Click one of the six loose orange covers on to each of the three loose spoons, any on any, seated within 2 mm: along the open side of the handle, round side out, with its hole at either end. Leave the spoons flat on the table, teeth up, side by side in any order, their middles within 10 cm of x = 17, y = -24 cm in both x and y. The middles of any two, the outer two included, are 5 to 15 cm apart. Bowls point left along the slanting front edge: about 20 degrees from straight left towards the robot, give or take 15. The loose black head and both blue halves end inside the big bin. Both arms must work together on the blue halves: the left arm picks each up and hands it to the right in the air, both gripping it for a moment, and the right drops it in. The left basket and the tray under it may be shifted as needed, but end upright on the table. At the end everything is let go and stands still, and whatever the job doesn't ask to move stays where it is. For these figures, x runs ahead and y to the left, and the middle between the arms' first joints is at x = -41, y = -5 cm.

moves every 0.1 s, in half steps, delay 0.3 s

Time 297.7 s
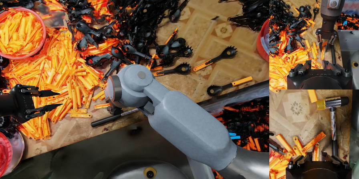C580 R473684267466594494518500402022e570613216 L447644268554582519533500406029e393526183

R502502502500500500489
R502500500500500498489
R502500500500500498489
R498500498
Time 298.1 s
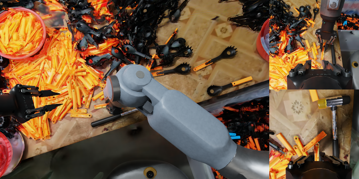C580 R473684267466594494518500402012e570612216 L447644268554582519533500406029e393526183

R495500494
R487492489
R481486482
R493458493
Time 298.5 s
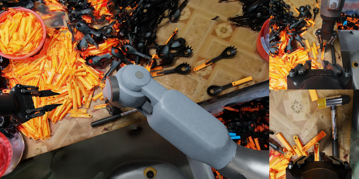C580 R473684266467594494518500402012e570611217 L447644268554582519533500406029e393526183

R504436500
R542430526e530494504
R571436538e544500500
R600464552
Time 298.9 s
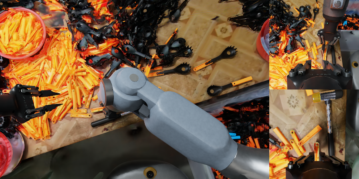C580 R471681263467594493518499402012e570609218 L447644268554582519533500406029e393526183

R615486560
R625500565
R625504563e551500488
R614522558e535508485
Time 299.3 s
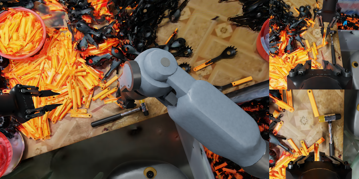C580 R487669272467594494519500402012e580607219 L447644268554582519533500406029e393526183

R598544548
R568548530
R545542518498500500490
R516522505
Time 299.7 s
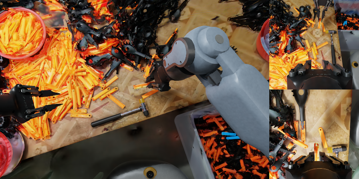C580 R511672284467594494519501402012e591607218 L447644268554582519533500406029e393526183

R506508502
hold
hold
hold
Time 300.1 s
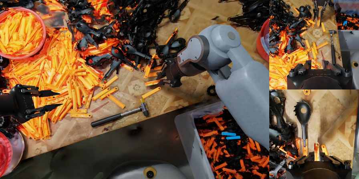C580 R519679287467594493519500402012e592607217 L447644268554582519533500406029e393526183

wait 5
R500500504
R499502510500504500490
R498504522500506500490
R498506530500508500490
R498506530500506500490
R500506528e467498509
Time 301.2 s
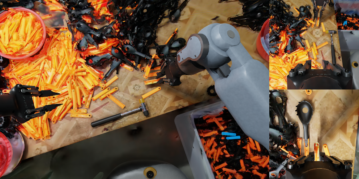C580 R518679289466594494518500402012e591607217 L447644268554582519533500406029e393526183

R500504520e471500506
R501504514
R511512511
R511516511
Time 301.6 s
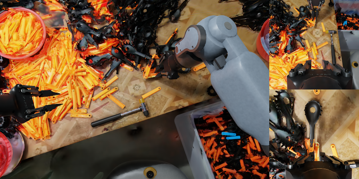C580 R517679294466594495516500401012e586606219 L447644268554582519533500406029e393526183

R515520509
R515520511502504496490
R517522511502504496490
R508518499
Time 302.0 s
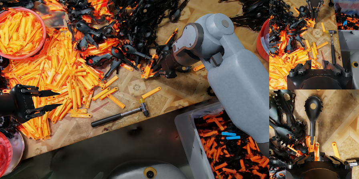C580 R515680294465593493516499401012e583606220 L447644268554582519533500406029e393526183

R502512496
R502506496
R502502496
R502498496
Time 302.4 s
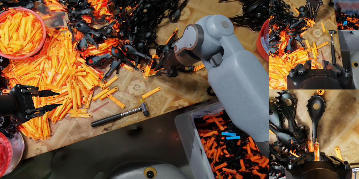C580 R517683297466594495514500401012e583606220 L447644268554582519533500406029e393526183

R503492486
R506488480
R507488468
R507488460
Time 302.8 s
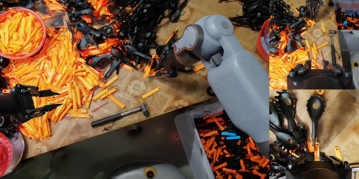C580 R517682296466594495514500401012e584606219 L447644268554582519533500406029e393526183

R507476460
R505462466
R502460480
R501468488
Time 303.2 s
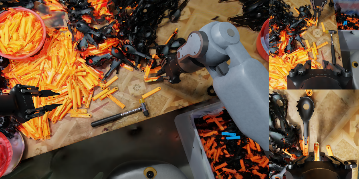C580 R518680291466594495514500401012e589608217 L447644268554582519533500406029e393526183

R502484494
R502494498
hold
hold
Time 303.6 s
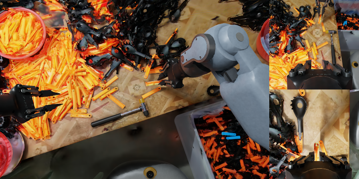C580 R519673286466594495515500401012e594609215 L447644268554582519533500406029e393526183

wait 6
R510504497
R521506492
R540512481
R552514474
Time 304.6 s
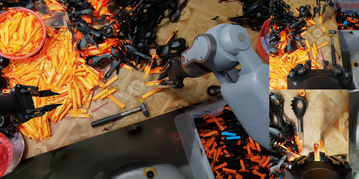C580 R520672286466594495514500401012e595609214 L447644268554582519533500406029e393526183

R559520471
R554522472
R538530479
R525536486
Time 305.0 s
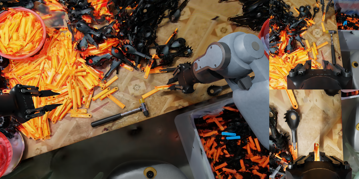C580 R529675282467594495514500401012e602611210 L447644268554582519533500406029e393526183

R509528491
R504518498
R500512502
R498512500
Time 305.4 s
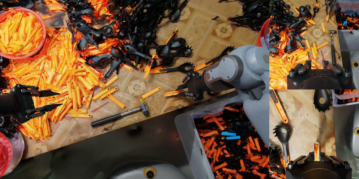C580 R536681278467594495514500401012e608613205 L447644268554582519533500406029e393526183

R496506500500500500514
R498502500500500500511
R498502502500500500508
hold
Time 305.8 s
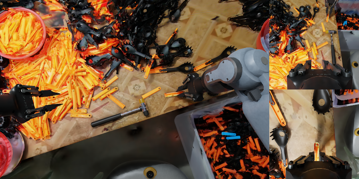C580 R537684277466594495514500401013e608614204 L447644268554582519533500406029e393526183

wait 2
R498488504
R500476504
R500452528502502494500
R502434552503502488500
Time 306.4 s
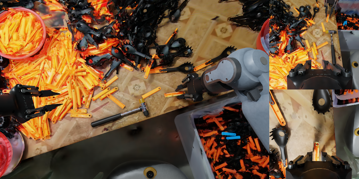C580 R537684277467594495514500401022e607614204 L447644268554582519533500406029e393526183

R501444588505502482500
R507468609504506478500
R507488585501506482500
R511496561501504488500
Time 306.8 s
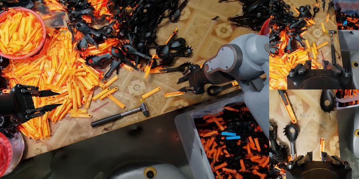C580 R537675285472596496513500401022e605608211 L447644268554582519533500406029e393526183

R510502529500502494500
R503500510
hold
hold
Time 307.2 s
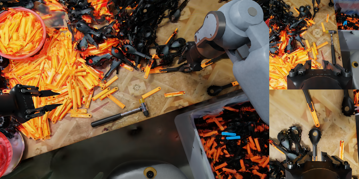C580 R537672300483598499511500401022e594598222 L447644268554582519533500406029e393526183

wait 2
R500506500
R500512500
R496528496
R494542496
R493546493
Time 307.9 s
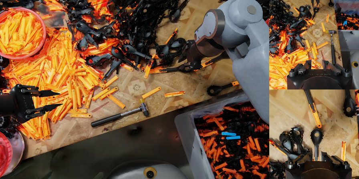C580 R538673301483599499511501401022e593598222 L447644268554582519533500406029e393526183

R494542496
R494532498
R496526496
R498514498498500500479
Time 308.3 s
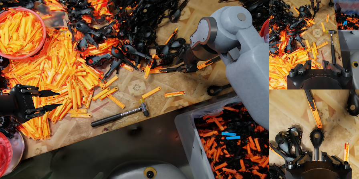C580 R537680301483599499511501401022e591600222 L447644268554582519533500406029e393526183

R500506496498500500479
R500500498500500500488
R500498500500500500489
R498498500500500500489
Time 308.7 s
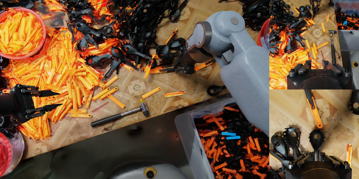C580 R536684300483599499510500401012e589601222 L447644268554582519533500406029e393526183

R498500500500500500489
R498498496
R499498492
R497498482500504502490
R496500474
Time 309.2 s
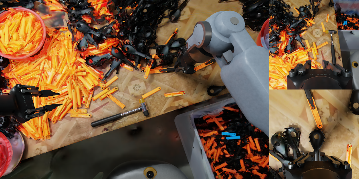C580 R536684300483599499510500401012e590602221 L447644268554582519533500406029e393526183

R494498469500506500490
R492496469500508500490
R504498470500506502490
R516500475500506502490
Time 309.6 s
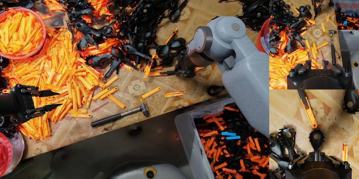C580 R536684297483599499507500400012e593603219 L447644268554582519533500406029e393526183

R526500480500506500490
R524500482500504500490
R519498488500504502490
R513500491
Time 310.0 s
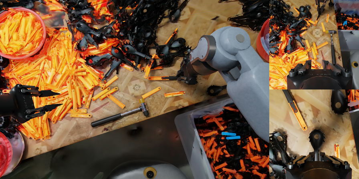C580 R539684292483599500502500400012e598606215 L447644268554582519533500406029e393526183

R502500494500502500514
R498500496500500500511
R498500496500500500509
hold
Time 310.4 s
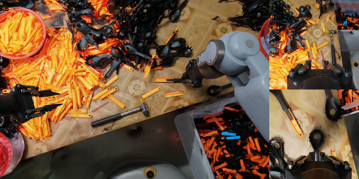C580 R542684290483599501499501400013e602607213 L447644268554582519533500406029e393526183

hold
hold
hold
hold
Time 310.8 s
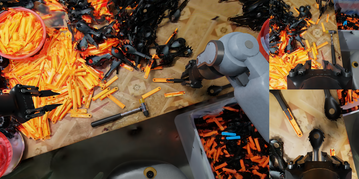C580 R542684290483599501499501400022e603607213 L447644268554582519533500406029e393526183

hold
R500488500
R500476500
R488448499500490500500
R476426496500480500500
R441428487504464500500
R420444475504454500500
R403480464500450500500
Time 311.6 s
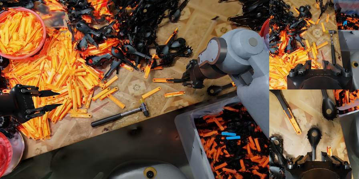C580 R542680288484599499501499400022e603605214 L447644268554582519533500406029e393526183

R402508468500450500500
R428524474500464500500
R457524486500478500500
R486514497500490500500
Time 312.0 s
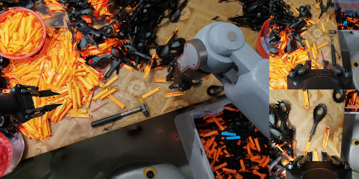C580 R524670282484599494535500407022e599596221 L447644268554582519533500406029e393526183

R496506498
hold
hold
hold
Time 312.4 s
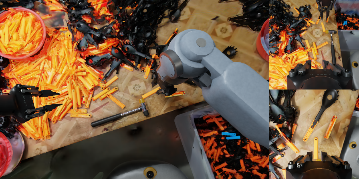C580 R516673279485599492549500413022e593597223 L447644268554582519533500406029e393526183

hold
R498508502
R496514502
R492530497
R490542495
R495540494
R496532496e483526489
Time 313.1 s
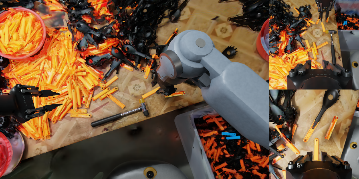C580 R516675280484598492549501413022e592598223 L447644268554582519533500406029e393526183

R496522498e485522491
R493516493
R494510500
R496510500
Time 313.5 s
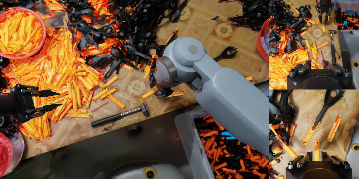C580 R515682279485599492549501413022e590602221 L447644268554582519533500406029e393526183

R496506498500500500479
R498502500500500500479
R498502498498500500487
R498502498500500500489
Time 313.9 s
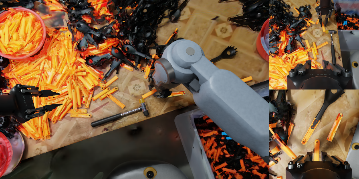C580 R514684279485598492549501413018e589603221 L447644268554582519533500406029e393526183

R498502498500500500489
R498502498500500500489
R502496500
R504492500
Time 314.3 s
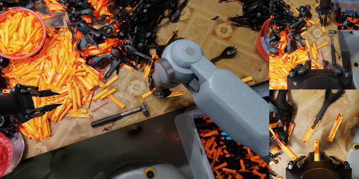C580 R514684279484598492549501413012e589603221 L447644268554582519533500406029e393526183

R508470505500504498490
R509448509500508500490
R513434517502526500490
R522436520502544500490
R526466522502550502490
R532496525502554502490
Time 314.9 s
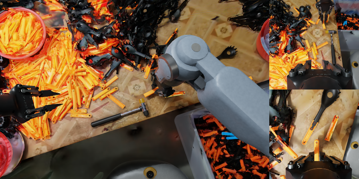C580 R517678280485599493543500410012e591601221 L447644268554582519533500406029e393526183

R527516514498542500490
R515518509498526500490
R505510506500512500490
R500504500e497514492
